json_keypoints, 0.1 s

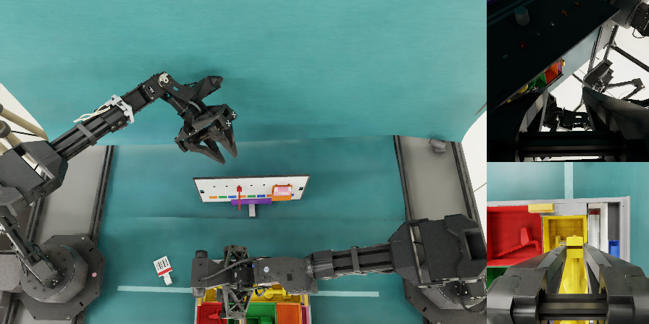R -19 73 76, 0 47 -88, 100 -1 0, 15. L 232 54 251, -46 -63 -63, 2 -71 70, 36. Camera -147 -4 1031, 42 3 -91, 2 -100 -2
{"right": {"points": [-19.0, 16.3, 181.5, -36.3, 73.0, 75.7, -1.2, 72.6, 75.6]}, "left": {"points": [287.7, 129.7, 326.1, 233.1, 34.4, 270.4, 231.9, 74.0, 231.5]}}

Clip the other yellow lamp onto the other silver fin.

{"right": {"points": [-24.2, 15.4, 183.0, -35.3, 72.7, 77.7, -15.3, 72.5, 77.3]}, "left": {"points": [287.7, 129.5, 326.2, 233.0, 34.3, 270.4, 231.9, 74.1, 231.4]}}
